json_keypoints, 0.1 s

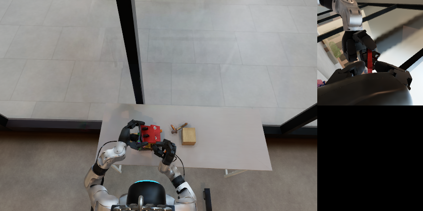R 267 -30 247, 38 80 46, 18 -56 81, 19, tips -20 75 128, -20 99 122, -51 43 53. L 314 23 283, 19 -98 8, 98 19 -7, 83, tips 23 29 128, 23 121 127, 47 33 51. Camera 31 -30 1110, 45 -1 -89, 0 -100 2
{"right": {"points": [222.3, -125.8, 190.8, 263.9, -18.8, 230.8, 271.0, -40.4, 262.3], "thumb": [-19.8, 75.0, 127.7], "index": [-19.8, 98.8, 122.0], "middle": [-50.7, 42.7, 53.3]}, "left": {"points": [290.5, 140.7, 273.9, 364.1, 33.0, 279.1, 263.5, 13.6, 286.7], "thumb": [22.6, 28.6, 127.5], "index": [23.1, 120.7, 126.7], "middle": [47.2, 33.2, 50.8]}}

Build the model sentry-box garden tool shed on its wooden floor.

{"right": {"points": [219.5, -128.1, 191.4, 260.7, -19.1, 227.8, 268.8, -43.5, 264.4], "thumb": [-19.8, 75.7, 127.5], "index": [-19.7, 98.6, 121.9], "middle": [-50.7, 42.7, 53.2]}, "left": {"points": [301.9, 140.5, 279.4, 354.3, 28.7, 286.4, 296.0, 17.5, 290.7]}}
